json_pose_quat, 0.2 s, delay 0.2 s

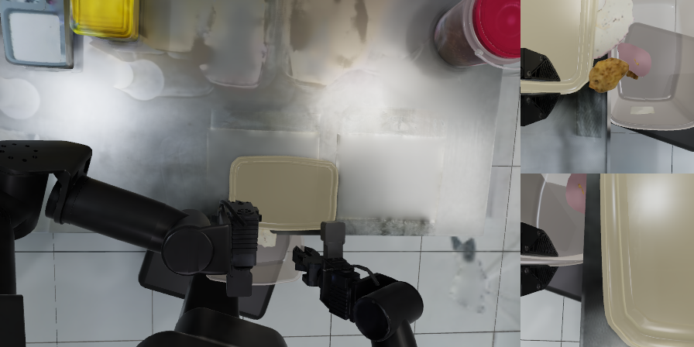R 61 -169 -67, -5 17 -98, 31 -94 -17, 8. L 132 45 20, 2 7 -100, -31 95 7, 13. Camera 281 103 865, -6 -11 -99, 34 -94 8
{"right": {"position": [0.061, -0.169, -0.067], "rotation": [0.087, -0.984, -0.157, 0.010], "gripper": 0.008}, "left": {"position": [0.132, 0.045, 0.020], "rotation": [0.014, -0.156, 0.987, 0.036], "gripper": 0.013}}

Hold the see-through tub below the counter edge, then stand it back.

{"right": {"gripper": 0.000}, "left": {"position": [0.113, 0.043, 0.025], "rotation": [0.008, -0.152, 0.988, 0.039], "gripper": 0.000}}
